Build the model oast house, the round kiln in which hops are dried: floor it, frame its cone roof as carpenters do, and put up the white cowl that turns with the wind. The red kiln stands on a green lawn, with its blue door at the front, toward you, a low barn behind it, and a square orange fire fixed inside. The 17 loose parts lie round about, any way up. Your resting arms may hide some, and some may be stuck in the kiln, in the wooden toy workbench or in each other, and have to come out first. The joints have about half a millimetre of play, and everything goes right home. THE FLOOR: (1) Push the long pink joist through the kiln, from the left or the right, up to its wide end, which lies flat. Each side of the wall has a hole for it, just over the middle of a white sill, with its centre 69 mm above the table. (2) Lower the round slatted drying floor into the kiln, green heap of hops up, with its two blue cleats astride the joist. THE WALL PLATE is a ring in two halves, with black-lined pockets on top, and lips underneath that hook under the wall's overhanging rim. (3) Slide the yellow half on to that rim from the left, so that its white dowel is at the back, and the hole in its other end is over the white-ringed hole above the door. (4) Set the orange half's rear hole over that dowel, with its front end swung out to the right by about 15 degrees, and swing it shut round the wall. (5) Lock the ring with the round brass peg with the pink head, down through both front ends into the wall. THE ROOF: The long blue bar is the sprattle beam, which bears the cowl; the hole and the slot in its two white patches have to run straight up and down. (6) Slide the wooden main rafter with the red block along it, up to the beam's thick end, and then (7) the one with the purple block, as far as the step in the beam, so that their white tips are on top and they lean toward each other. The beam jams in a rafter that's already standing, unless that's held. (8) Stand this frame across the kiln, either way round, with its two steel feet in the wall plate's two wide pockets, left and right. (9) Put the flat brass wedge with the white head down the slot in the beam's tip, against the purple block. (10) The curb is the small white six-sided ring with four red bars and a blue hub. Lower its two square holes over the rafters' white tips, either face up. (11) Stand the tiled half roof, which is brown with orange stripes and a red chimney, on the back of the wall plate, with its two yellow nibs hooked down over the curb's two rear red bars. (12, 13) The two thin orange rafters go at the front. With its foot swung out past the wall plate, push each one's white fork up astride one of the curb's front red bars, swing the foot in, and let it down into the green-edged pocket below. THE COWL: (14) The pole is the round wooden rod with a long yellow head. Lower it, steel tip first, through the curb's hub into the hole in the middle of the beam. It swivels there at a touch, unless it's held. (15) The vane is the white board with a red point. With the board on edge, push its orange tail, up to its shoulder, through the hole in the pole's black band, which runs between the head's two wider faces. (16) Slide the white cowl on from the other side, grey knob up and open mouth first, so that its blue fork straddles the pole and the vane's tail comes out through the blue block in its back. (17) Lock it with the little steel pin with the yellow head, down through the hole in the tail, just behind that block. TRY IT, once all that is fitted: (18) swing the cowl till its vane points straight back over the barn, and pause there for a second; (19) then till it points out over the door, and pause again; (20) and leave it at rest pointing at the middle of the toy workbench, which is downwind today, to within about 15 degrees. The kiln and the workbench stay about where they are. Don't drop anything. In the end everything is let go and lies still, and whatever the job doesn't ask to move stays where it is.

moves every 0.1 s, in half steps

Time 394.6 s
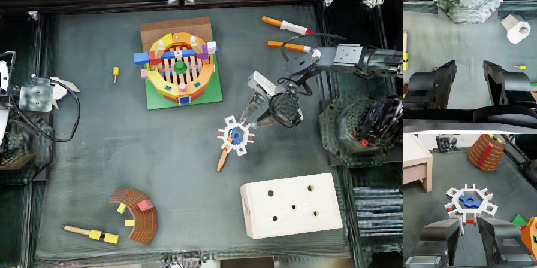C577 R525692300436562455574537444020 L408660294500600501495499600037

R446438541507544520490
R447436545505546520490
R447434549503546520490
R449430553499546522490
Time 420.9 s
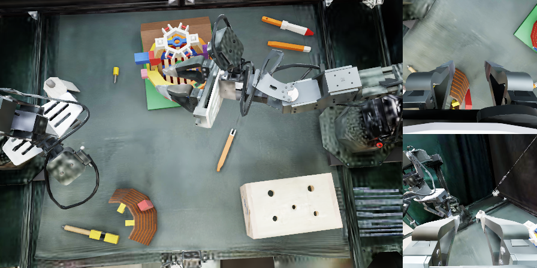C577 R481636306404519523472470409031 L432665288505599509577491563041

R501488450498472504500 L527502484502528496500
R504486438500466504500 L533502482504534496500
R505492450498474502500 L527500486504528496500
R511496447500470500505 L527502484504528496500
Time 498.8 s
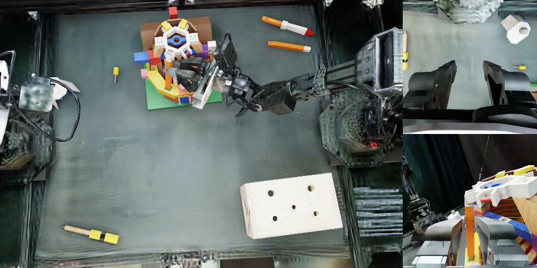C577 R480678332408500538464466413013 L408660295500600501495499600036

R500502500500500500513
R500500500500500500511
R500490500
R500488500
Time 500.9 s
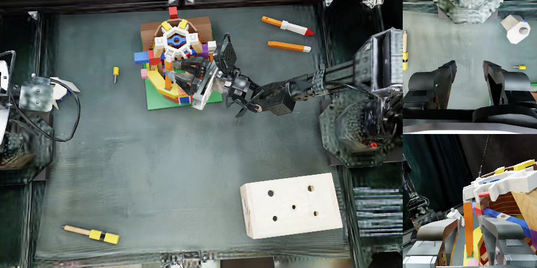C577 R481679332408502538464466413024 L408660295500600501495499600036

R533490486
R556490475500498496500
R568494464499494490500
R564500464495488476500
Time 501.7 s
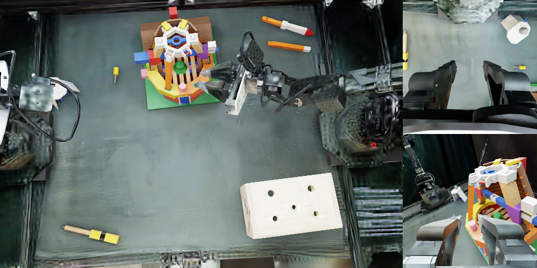C577 R500678324407528526467473410024 L408660295500600501495499600036

R564494494509482456500
R566480508513484457506
R565468522517486457506
R558446543522490459506
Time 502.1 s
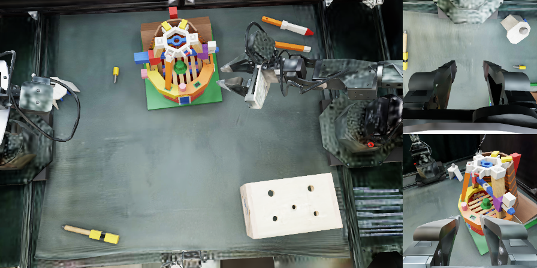C577 R512675326416550521470490405030 L408660295500600501495499600036

R555430559524492463500
R549424579526496465500
R545420593526500467500
R537438590520504469500
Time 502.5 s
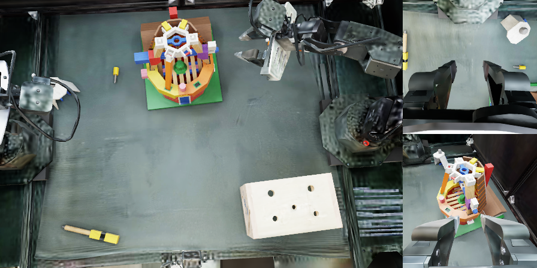C577 R520665337426562527473509404032 L408660295500600501495499600036

R531454584516504473500
R525470580514504475500
R513482555507504482500
R515496555505504482506
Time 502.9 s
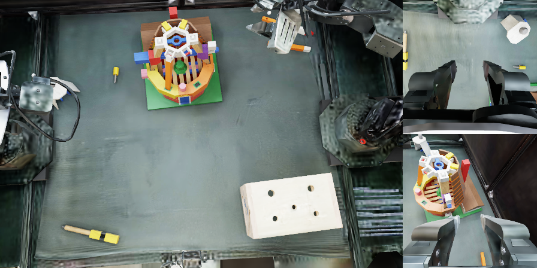C577 R527658351438570535472523407033 L408660295500600501495499600036

R518508563503502478506
R527512580504504472500
R517508555501504482500
R517520545497502482500
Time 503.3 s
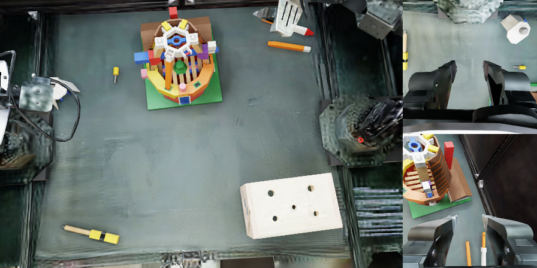C577 R532661361449577538474528408037 L408660295500600501495499600036

R523534547495502478500
R535544560494504474500
R524530541495502482500
R524534533493502484500
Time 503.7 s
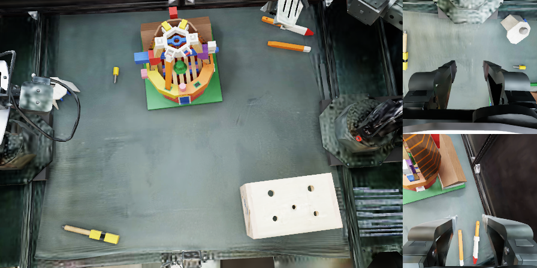C577 R537668369460584536477529407037 L408660295500600501495499600036

R528546530489500481500
R538558536487502477500
R526540528491502485500
R527542518489502485500
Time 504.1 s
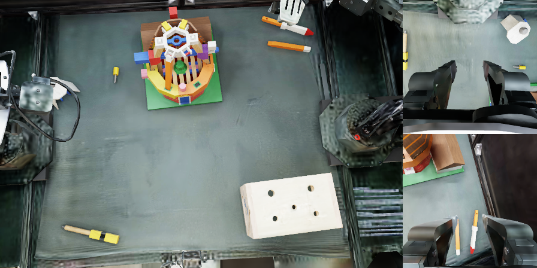C577 R544676373470590531479526406037 L408660295500600501495499600036

R533550512487500483500
R543566513483500479500
R533550510487502485500
R536552500483502485500
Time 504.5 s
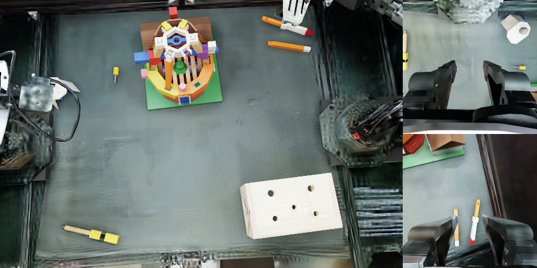C577 R550684375479594525481522404037 L408660295500600501495499600036

R543560492481500483500
R553572489477500479500
R537552492483500485500
R537550486481500487500
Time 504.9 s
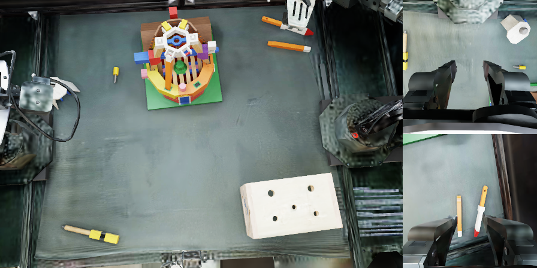C577 R557693374488598516483514402037 L408660295500600501495499600036

R543558479479500485500
R552564473475502482500
R539546480481502487500
R529544484484500491500
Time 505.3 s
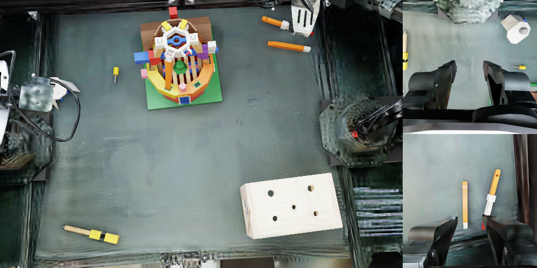C577 R564701371496600507483506402037 L408660295500600501495499600036

R521546485488500493500
R519546485488500493500
R513536489490500495500
R510532493492500498500
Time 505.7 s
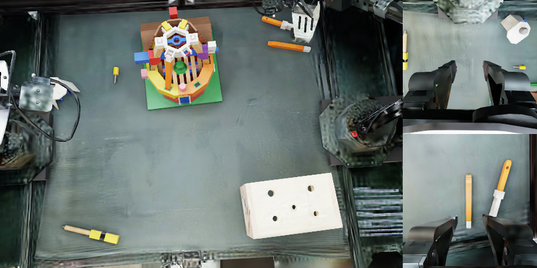C577 R567707369499600502483502401037 L408660295500600501495499600036

R504530494
R502528496
R500526494
R500524496
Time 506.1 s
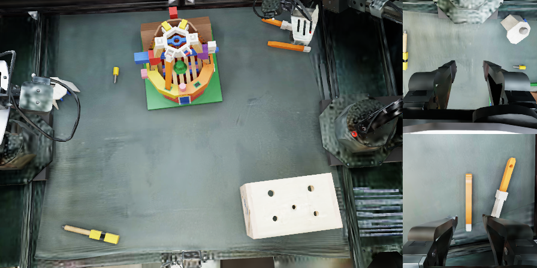C577 R567711369499600501483501401037 L408660295500600501495499600036

R500524496
R502522494
R502516494
R502510494
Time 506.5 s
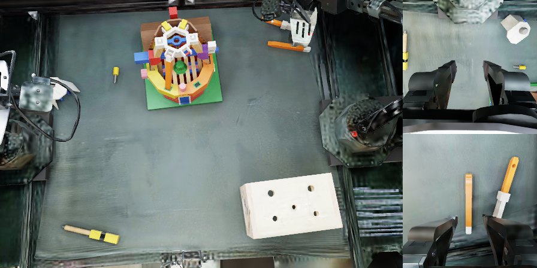C577 R567713369499600501484501401037 L408660295500600501495499600036

R500508496
R500506496
R500506496
R500506496
R500506496
R500506496
R500506496
R500506496
R500506496
R502504496
R502504496
R502504496
R500504496
R500518496
